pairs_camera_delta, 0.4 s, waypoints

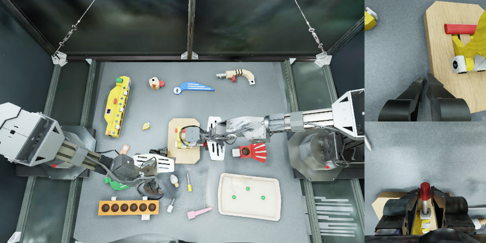R 95 88 808, -25 31 92, -1 95 -32, 14. L -71 111 818, 27 -21 94, 96 5 -26, 0. Camera 828, 0 -32 -95

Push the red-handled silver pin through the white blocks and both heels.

R: position x=-11 y=+0 z=-3 rotation rx=+0.0 ry=-0.8 rz=-0.1 grip=-14 | L: position x=+2 y=+1 z=+1 rotation rx=+0.0 ry=+0.1 rz=+0.2
